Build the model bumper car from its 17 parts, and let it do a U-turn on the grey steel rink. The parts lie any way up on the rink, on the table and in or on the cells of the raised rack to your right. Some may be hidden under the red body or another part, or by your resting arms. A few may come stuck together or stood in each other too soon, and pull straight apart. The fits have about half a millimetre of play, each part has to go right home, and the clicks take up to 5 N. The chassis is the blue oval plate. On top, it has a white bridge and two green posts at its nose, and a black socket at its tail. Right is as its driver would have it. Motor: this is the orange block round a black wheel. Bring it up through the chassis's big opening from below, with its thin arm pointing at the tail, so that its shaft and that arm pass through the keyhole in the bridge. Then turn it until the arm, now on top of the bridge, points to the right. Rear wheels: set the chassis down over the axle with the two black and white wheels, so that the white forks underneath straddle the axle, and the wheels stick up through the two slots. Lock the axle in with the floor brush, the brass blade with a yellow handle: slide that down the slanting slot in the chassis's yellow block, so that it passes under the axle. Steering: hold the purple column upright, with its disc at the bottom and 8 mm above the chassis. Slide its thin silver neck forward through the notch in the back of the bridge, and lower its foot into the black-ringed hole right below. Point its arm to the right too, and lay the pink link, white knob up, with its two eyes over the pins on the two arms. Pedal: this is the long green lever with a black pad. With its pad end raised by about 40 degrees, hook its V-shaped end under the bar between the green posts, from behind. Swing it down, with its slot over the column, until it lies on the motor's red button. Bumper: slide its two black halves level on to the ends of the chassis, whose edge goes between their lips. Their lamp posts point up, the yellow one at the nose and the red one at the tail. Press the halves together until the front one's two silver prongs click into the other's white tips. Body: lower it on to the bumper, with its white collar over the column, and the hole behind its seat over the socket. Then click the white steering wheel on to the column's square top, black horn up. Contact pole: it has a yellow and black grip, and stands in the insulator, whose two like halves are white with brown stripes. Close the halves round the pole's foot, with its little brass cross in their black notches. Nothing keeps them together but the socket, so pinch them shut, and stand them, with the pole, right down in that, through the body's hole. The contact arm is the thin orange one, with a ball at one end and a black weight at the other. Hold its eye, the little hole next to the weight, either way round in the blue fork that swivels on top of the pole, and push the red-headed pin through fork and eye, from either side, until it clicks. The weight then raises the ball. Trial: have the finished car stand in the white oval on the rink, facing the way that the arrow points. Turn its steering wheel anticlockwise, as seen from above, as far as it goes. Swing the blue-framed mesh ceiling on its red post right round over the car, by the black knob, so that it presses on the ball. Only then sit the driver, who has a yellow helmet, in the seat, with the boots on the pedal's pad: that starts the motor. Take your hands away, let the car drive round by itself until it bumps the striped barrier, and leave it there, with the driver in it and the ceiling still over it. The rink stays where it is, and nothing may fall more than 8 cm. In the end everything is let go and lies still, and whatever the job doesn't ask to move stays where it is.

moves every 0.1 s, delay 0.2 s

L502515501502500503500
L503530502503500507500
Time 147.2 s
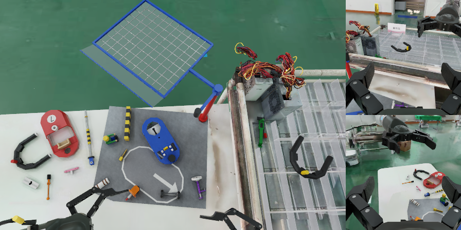C570 R516622226402512516516497599100e621618160 L491622239596511524525497403100e388613162

L505539501503500509500
L504525501502500506500
L503525501502501505484
L504532502503501507484
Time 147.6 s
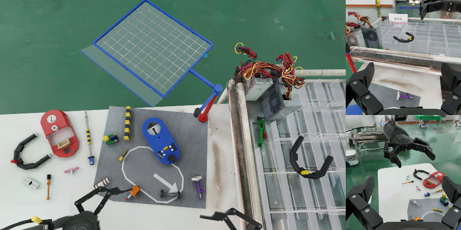C570 R516622226402512516516497599100e621618160 L492634239595519525525503403100e389614162

L505539502503501509488
L504525501502501506500
L503525501502501505487
L504531502504501507487
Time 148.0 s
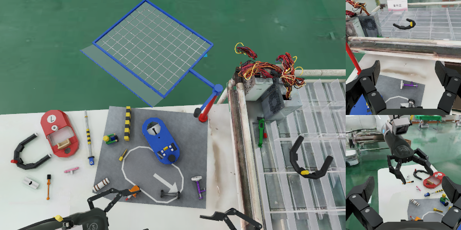C570 R516622226402512516516497599100e621618160 L494646240593527525523510403085e390616163

L504538502503501509491
L504525500502501506500
L504525501502501505487
L504531502503501507487
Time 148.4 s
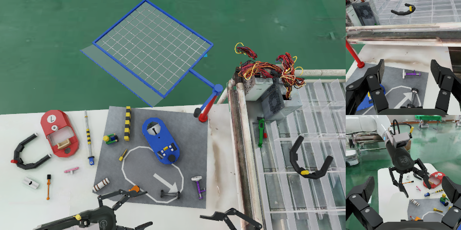C570 R516622226402512516516497599100e621618160 L495658241590535525520516403073e392618163

L505539501503501509491
L503525501502501506500
L504525500502502505487
L504531502503502507488
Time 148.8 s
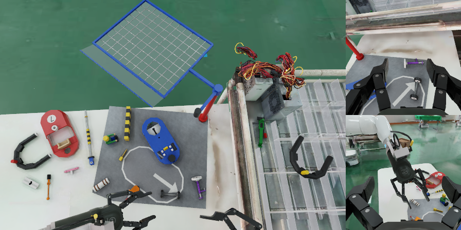C570 R516622226402512516516497599100e621618160 L496670241587543525517522404061e394620164

L505538502503502508492
L503524502502501506500
L503525501502501506487
L504531502503502507487
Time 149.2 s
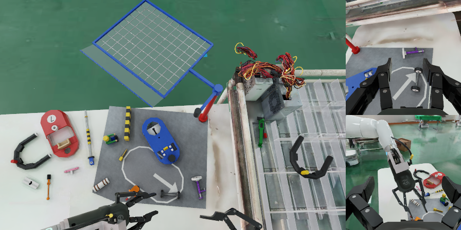C570 R516622226402512516516497599100e621618160 L497682242583550525512527404049e396623166

L505537501503503508491
L504525501502502505500
L503524502502502506492
L503531503502502507492
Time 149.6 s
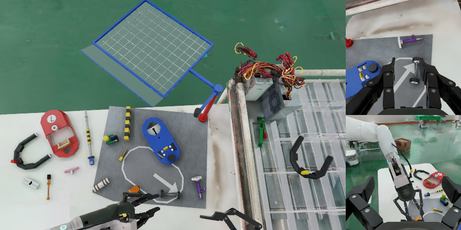C570 R516622226402512516516497599100e621618160 L498693242579556524507532405037e399625168

L505537502502503508494
L503525502502502506500
L504523503502502506500
L503527503502502506500
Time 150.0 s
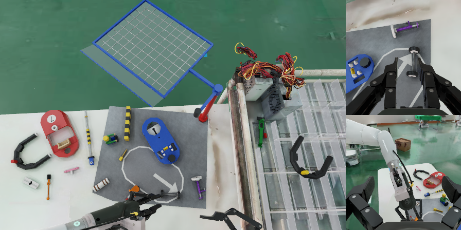C570 R516622226402512516516497599100e621618160 L500706243574563524500535406029e403628170

L505528501502503506500
L503523502502502505500
L502515502501501504500
L503512502
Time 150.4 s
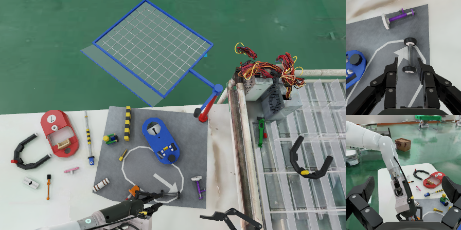C570 R516622226402512516516497599100e621618160 L501716244569568523494537407029e407630172

L505510503501501502500
L505509502
L504507502
L503507502
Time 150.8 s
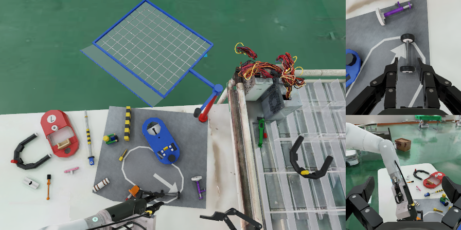C570 R516622226402512516516497599100e621618160 L502720244568570523493538408029e409632173

L504508501500501501500
L504508501
L503505502
L501502501
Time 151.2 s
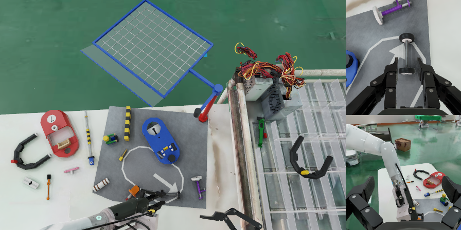C570 R516622226402512516516497599100e621618160 L503723245567570523492538408029e411633174

hold
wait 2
L506507502501500501490
L512513504501501502490
L515515503500501502493
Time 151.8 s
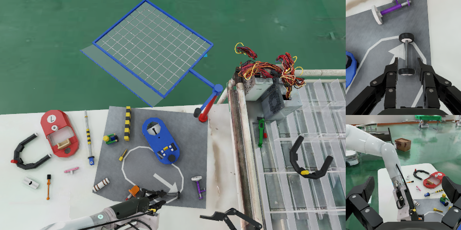C570 R516622226402512516516497599100e621618160 L504724246567571523491538408027e413633175

L513513505
L508508504
L505505502
L503504502
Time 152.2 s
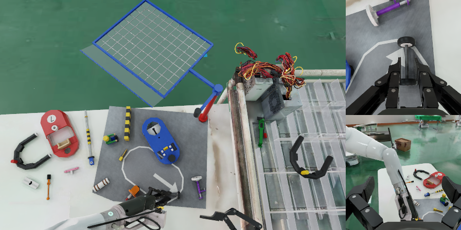C570 R516622226402512516516497599100e621618160 L509729247566572523490538408020e418635177

L503504501
L502502501500500500480
L501501500500500500480
L500500500500500500489
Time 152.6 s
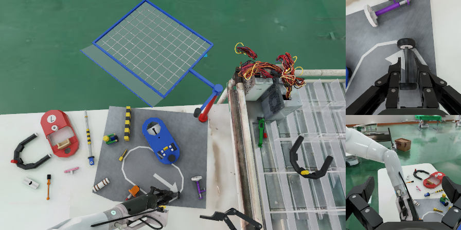C570 R516622226402512516516497599100e621618160 L510730247566572523490538408011e420636178

hold
L501500500500500500495
L501500500500500500495
L500494500
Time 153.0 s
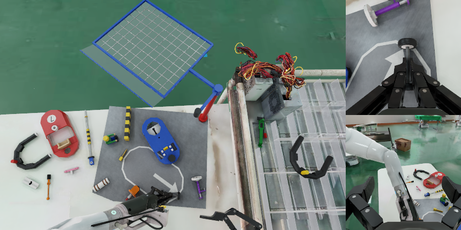C570 R516622226402512516516497599100e621618160 L510731247566572523490538408006e419636178

L500489500
L499479501
L498474500500500499495
L498482501
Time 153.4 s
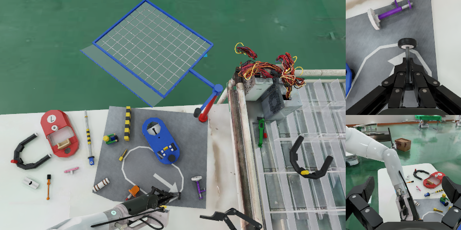C570 R516622226402512516516497599100e621618160 L510726247566572523491537408006e418635178

L497495501e493494502
Le496495502
hold
hold
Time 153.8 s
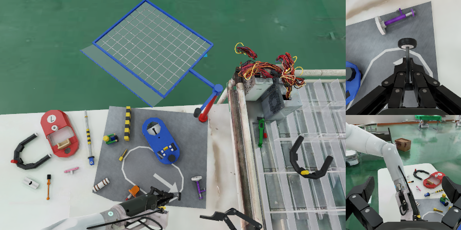C570 R516622226402512516516497599100e621618160 L510722247567571522490538408006e415632179

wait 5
L495495503496494499495
L491491506492487498495
L488490509492485498495
L487492508492486498495
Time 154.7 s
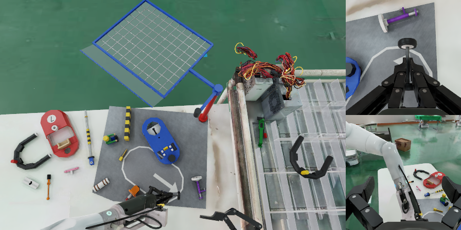C570 R516622226402512516516497599100e621618160 L508720249566572524501531405006e413631178

L484494509492486497495
L483495511491485497495
L482496513491485497495
L483497513492485497495
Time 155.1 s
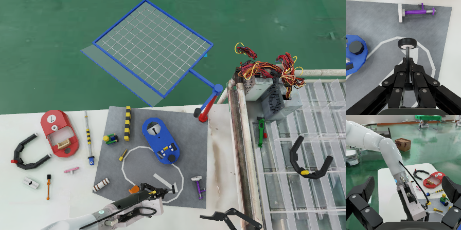C570 R516622226402512516516497599100e621618160 L502717252563573529524517404006e410629177

L481499513492485496495
L481501512492485496495
L481503512491484495495
L482504512492485496495
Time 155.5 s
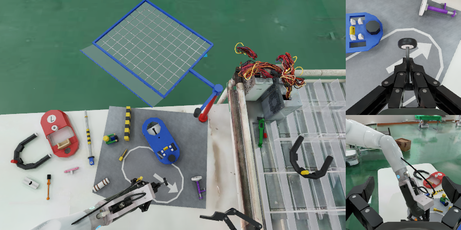C570 R516622226402512516516497599100e621618160 L495716258560573533546503411006e408628177

L482506511492484495495
L483506511493484495495
L483509510492484495495
L485510510492485495495
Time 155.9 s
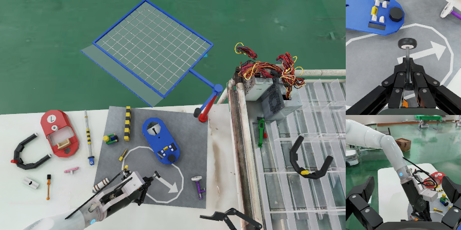C570 R516622226402512516516497599100e621618160 L489718262557573538565488425006e408629176

L488512508493485495495
L492514506493486495495
L496510502496492497495
L500509502
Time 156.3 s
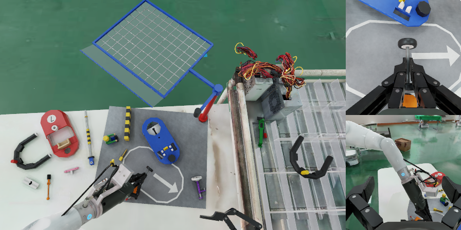C570 R516622226402512516516497599100e621618160 L483723266553574542578476443006e408630174

L502511501
L502511500499499499495
L502509499
L502507500
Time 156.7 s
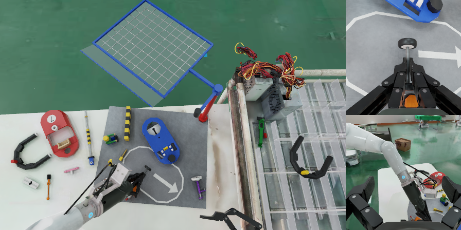C570 R516622226402512516516497599100e621618160 L482727266553574542580475445006e410632174

L503507499
L503506500
L503507500
L503505500
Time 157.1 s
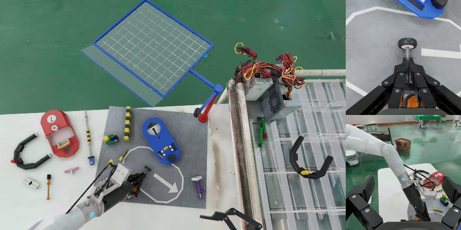C570 R516622226402512516516497599100e621618160 L482730266553574542580475445006e412633174

L502504498
L501503497
L501503496
L501504496
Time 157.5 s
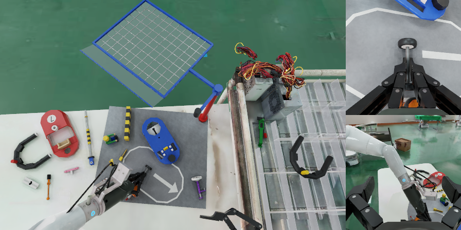C570 R516622226402512516516497599100e621618160 L482730267553573543580474446006e413633174

L501504496
L501503496
L501504496
L500504496
L501503496
L501503496
L501504496
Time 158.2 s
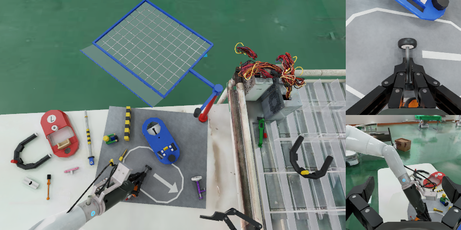C570 R516622226402512516516497599100e621618160 L482730267553573543580474446006e413634174

L501504496
L501503496
L501503496499500500514
L501504496499500500514
L501503497500500501511
L501502498
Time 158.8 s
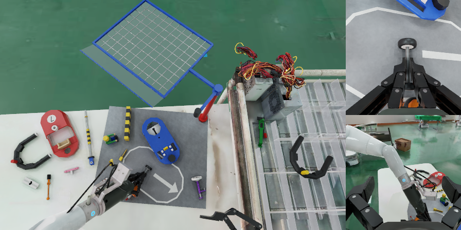C570 R516622226402512516516497599100e621618160 L482731267553573543580474446015e413634174

L501501498
L500501498
L500501498
R499513508497502498500 L498498496
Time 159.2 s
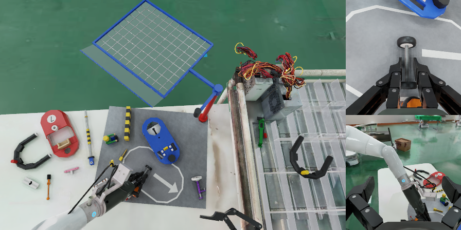C570 R516622226402512516516497599100e621618160 L483731267552574543580474446017e412634174

R498526516495504496500 L495494495
R497532519494506495500 L493493494
R497531519494506495495 L492490491
R497533518494505495495 L490488488
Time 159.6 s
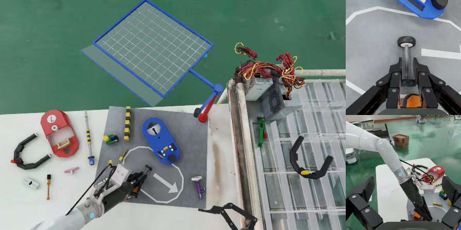C570 R515629231404517521521502598100e620619161 L481728266552573543580474446017e410633172

R497532519494505495500 L488487488
R497531519495506495494e499500502 L492493493
R497531520496506495495e499501502 L497498497
R498532519495506495500
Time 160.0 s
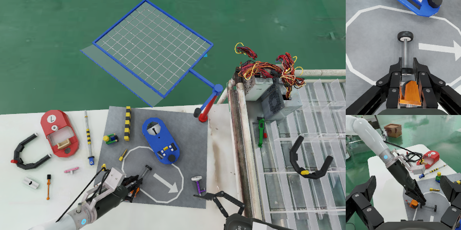C570 R514642238407525526529509595095e619620161 L477724263552574543580474446017e405630170

R498532519495506495494
R497531519496505495494
R497531519497505495500
R497530519497506496494
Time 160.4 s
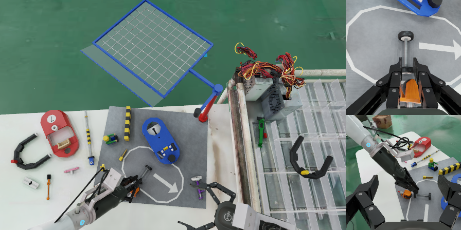C570 R514656246411534532538513592088e618622162 L478724262552574543580474446017e405630169

R497531519497506496495
R497532518496506495500
R497532518497506495494
R496530519498506495495
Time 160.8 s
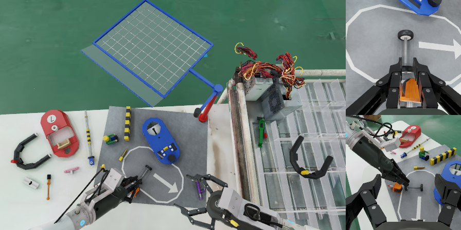C570 R513669254417541537547516587082e615624165 L478724262552574543580474446017e405630169

R496531518497507495500
R496531518498507495494
R497530520499507494495
R497530518499506494500
